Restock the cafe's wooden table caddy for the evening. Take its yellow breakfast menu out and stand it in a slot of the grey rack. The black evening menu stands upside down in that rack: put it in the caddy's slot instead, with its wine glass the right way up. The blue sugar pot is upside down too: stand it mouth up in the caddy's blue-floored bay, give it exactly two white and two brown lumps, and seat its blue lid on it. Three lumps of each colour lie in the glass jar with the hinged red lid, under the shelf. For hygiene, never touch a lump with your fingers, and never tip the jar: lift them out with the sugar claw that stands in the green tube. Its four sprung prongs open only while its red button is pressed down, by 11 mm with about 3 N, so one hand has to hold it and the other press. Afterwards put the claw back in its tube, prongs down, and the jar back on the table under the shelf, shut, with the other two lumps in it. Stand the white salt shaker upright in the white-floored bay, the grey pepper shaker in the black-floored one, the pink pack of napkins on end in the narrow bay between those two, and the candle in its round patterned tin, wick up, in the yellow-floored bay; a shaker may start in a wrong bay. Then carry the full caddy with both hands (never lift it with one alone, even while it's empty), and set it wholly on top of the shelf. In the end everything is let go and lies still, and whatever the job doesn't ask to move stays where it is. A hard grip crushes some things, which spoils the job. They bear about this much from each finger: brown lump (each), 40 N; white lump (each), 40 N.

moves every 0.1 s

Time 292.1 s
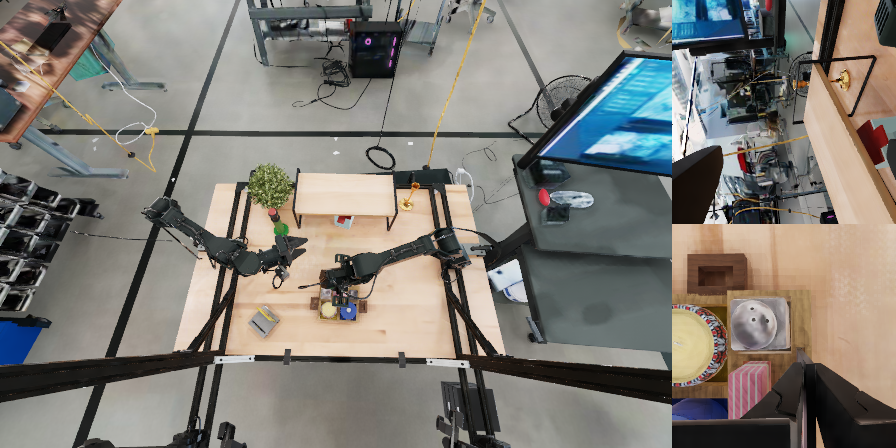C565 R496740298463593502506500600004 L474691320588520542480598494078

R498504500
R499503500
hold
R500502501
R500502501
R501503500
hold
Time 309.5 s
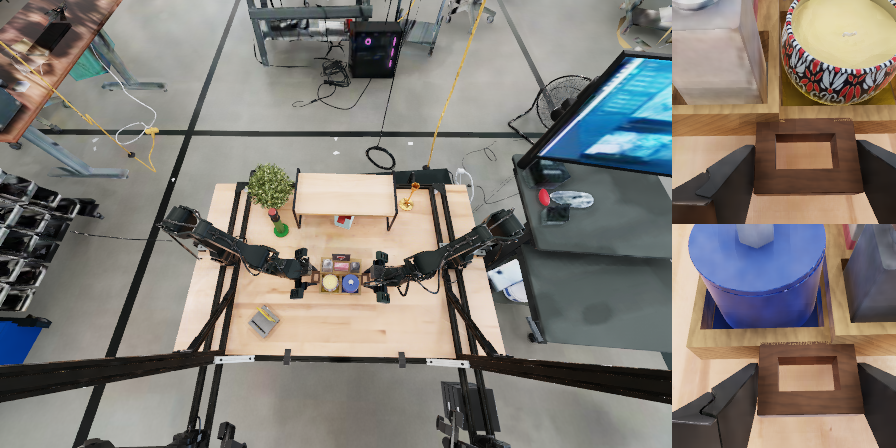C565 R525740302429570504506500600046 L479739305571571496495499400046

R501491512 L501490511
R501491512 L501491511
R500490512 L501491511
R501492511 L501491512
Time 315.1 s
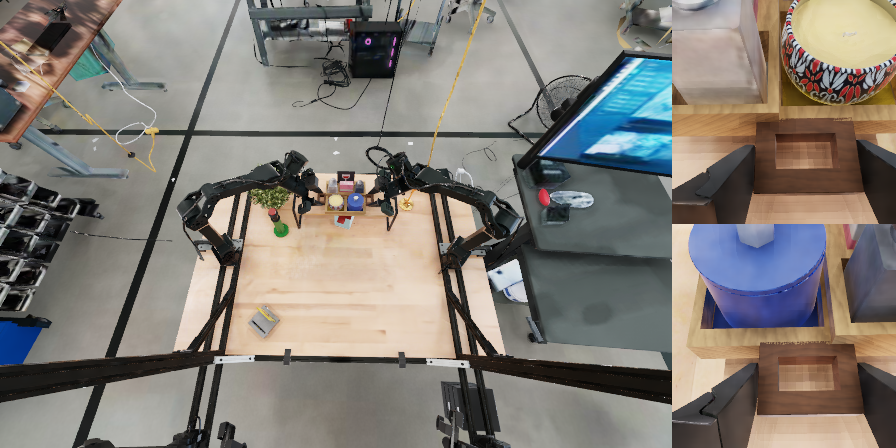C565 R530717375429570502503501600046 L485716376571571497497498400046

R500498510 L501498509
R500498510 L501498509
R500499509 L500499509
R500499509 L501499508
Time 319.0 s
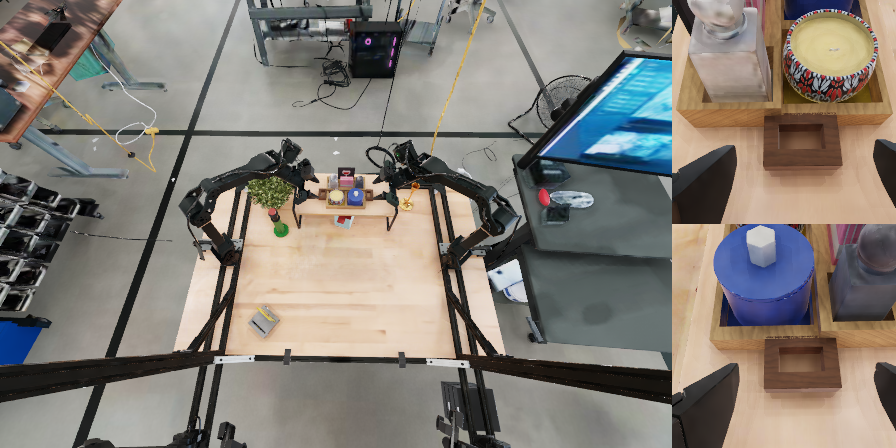C565 R535714383428570502504500600066 L481713385571570497498499400065

R505492500 L495492500
R502497501 L499498499
hold
hold
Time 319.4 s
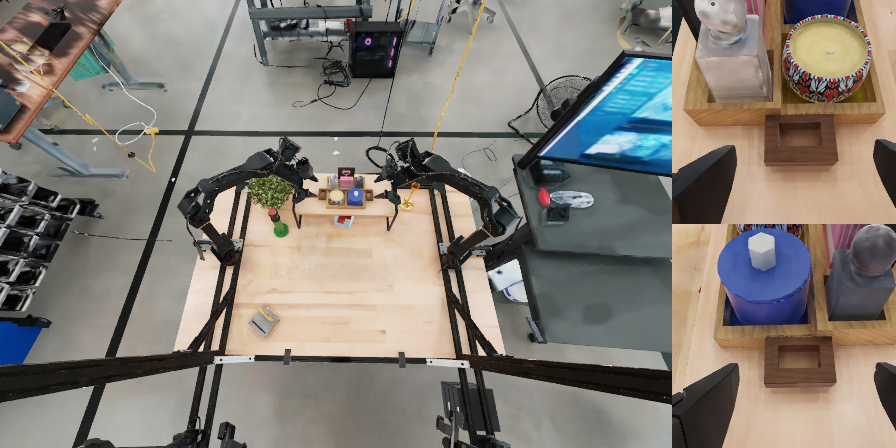C565 R536711383428570503504500600066 L480711385571570497497499400065

hold
hold
hold
hold
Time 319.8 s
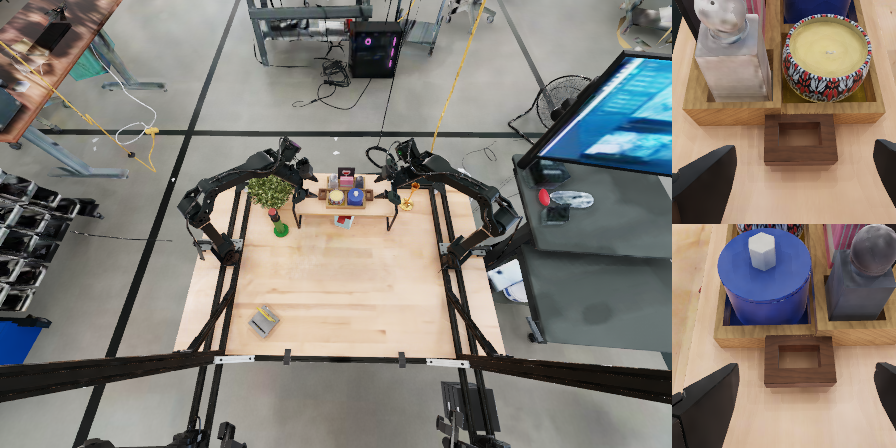C565 R536711383428570502504500600066 L480711385571570497497499400065

hold
hold
hold
hold
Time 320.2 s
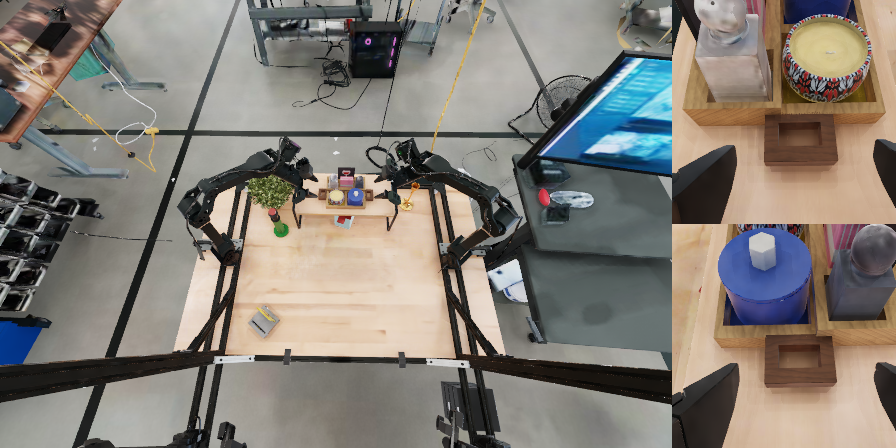C565 R536711383428570502504500600066 L480711385571570497497499400065

hold
hold
hold
hold
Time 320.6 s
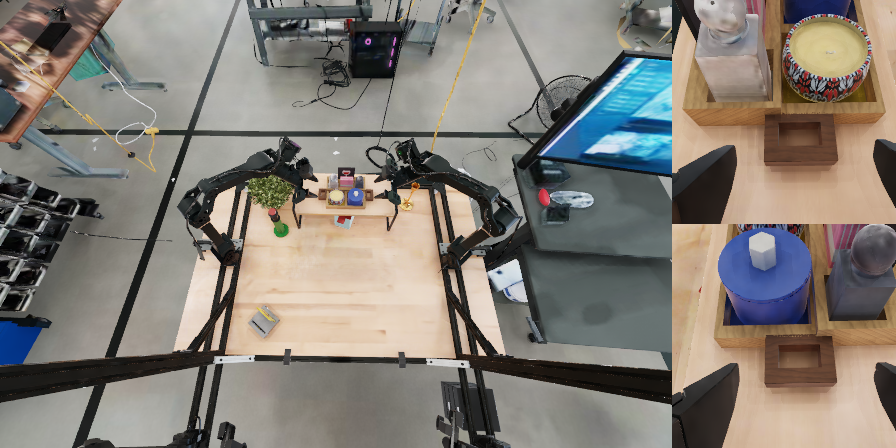C565 R536711383428570502504500600066 L480711385571570497497499400065

done
